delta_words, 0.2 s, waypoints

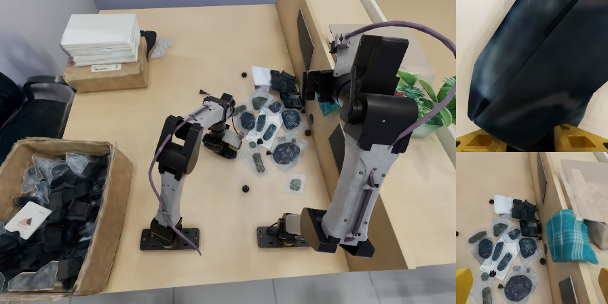R 246 407 407, 11 54 83, 99 -14 -4, 94. L -33 861 488, -1 100 -2, -33 -2 -94, 27. Camera 881, 1 88 47, 100 -1 0

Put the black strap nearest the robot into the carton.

R right 0 open 1 L left 1 up 23 tipaway 1 close 27
